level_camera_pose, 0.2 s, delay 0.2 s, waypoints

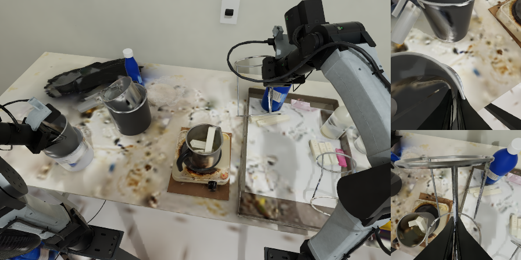R 205 404 475, -14 82 55, 99 9 12, 4. L -422 552 383, 40 78 48, 79 -3 -61, 9. Camera 741, 0 80 60, 100 0 0
R551601369486582555599509512004 L395638346540578548579497439009

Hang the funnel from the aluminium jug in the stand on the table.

R535588370486565574599508511000 L396636345541578548579496439000
